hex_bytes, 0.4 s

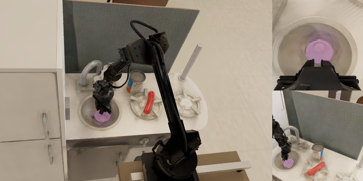R 25 747 487, 1 100 -2, 70 -2 -72, 16. Camera 768, 16 77 61, 98 -20 0

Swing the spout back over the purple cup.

7F97DF3A38147FE7FA50C
